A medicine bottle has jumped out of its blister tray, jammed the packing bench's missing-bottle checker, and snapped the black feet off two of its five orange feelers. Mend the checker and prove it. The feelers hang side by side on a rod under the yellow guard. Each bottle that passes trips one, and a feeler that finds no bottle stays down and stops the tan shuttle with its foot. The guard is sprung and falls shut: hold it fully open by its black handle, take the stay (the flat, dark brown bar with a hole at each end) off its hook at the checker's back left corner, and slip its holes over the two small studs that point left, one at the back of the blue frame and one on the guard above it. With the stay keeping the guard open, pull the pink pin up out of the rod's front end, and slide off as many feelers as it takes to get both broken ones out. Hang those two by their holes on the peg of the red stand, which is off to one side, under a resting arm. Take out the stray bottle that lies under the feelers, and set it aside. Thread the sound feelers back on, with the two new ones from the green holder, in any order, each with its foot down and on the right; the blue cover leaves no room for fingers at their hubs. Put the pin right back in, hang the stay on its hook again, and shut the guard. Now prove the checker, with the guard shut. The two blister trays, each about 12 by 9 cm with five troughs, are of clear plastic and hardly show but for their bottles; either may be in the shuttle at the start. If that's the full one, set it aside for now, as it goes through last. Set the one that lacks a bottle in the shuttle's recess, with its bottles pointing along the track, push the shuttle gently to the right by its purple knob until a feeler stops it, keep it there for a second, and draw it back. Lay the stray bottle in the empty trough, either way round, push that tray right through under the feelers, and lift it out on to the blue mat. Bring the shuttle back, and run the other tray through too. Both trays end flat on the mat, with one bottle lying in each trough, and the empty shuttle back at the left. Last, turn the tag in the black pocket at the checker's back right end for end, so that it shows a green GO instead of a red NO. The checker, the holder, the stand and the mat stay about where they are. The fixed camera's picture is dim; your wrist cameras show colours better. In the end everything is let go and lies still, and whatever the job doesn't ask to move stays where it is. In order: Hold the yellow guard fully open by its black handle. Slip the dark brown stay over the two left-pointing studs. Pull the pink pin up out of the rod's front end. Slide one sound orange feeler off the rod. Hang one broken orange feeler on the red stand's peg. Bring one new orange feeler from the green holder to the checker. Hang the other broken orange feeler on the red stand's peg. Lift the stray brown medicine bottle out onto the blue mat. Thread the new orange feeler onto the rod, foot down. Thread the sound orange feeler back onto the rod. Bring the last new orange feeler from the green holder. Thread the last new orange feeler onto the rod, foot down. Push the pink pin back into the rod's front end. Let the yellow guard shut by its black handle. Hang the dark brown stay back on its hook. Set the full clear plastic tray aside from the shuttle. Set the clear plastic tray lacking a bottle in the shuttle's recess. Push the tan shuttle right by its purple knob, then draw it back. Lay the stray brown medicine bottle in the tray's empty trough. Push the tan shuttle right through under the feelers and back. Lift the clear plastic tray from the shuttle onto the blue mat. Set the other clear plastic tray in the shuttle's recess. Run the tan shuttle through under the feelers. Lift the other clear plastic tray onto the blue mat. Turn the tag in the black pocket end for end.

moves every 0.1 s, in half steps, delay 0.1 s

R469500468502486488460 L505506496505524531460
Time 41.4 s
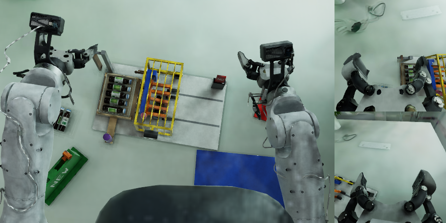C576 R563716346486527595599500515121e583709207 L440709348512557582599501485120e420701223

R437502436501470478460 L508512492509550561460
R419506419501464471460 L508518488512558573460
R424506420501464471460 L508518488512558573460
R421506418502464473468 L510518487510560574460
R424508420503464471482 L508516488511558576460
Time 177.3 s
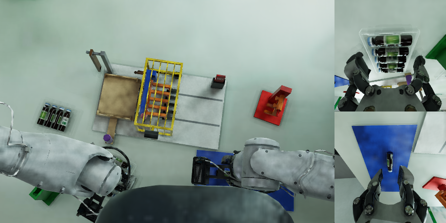C576 R544748265489599501510500600039e620658242 L461761263500600501412499548114e410636269

hold
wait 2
L499462503500496500500
L499424507500494500500
L495408544502472499500
L488414573502450499500
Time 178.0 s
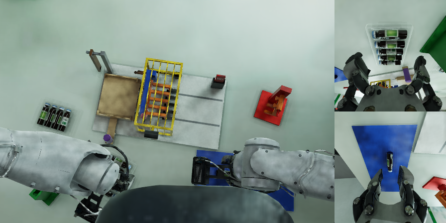C576 R544748265489599501510500600039e620658242 L460751264499600500409500542115e407630267

L473428594504434500500e457458466
L459440598504424500500e462468468
L436464593504416500500
L423484583504412498500
L414502568502412499500
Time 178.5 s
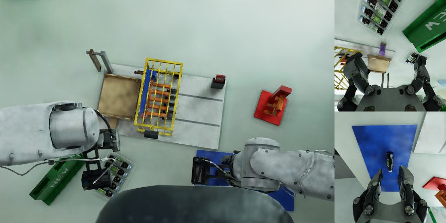C576 R544748265489599501510500600039e620658242 L450737285499600500402499478115e396624258

L410510563502414499500e468516472
L408514559500414500500e481506482
L403512563502416504500
L405512563503416501500
L406512560503414501500
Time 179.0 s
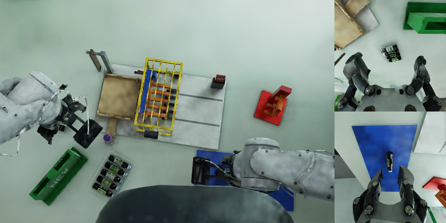C576 R544748265489599501510500600039e620658242 L428739300500600500447500415115e388628251

L440508537501450502500e504498505
L478504514501488502500e507492506
hold
hold
hold
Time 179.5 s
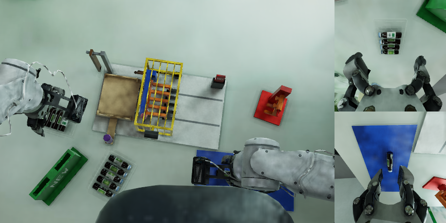C576 R544748265489599501510500600039e620658242 L418740306499600501474500403115e388630252

L503538501500502500500
L504576500500506500500
L501584493498506501500
L499570494
L498556496
L498550496e524520520
